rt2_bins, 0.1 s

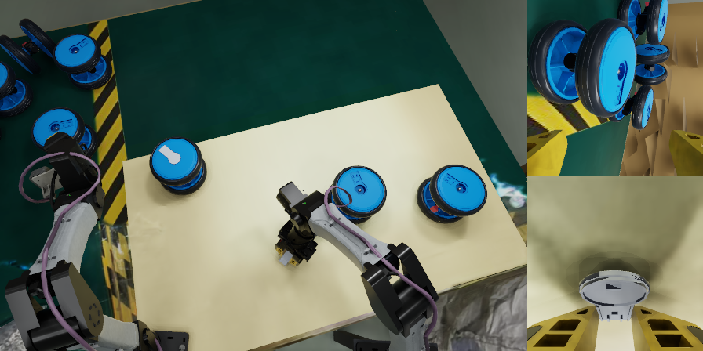R 236 -33 18, -37 25 -89, -59 -80 2, 22. L 452 537 171, 64 63 -44, 32 30 90, 67. Camera 109 26 956, 35 2 -93, 5 -100 0

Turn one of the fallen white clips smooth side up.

0 136 130 139 125 109 139 210 128 128 128 128 128 128 70
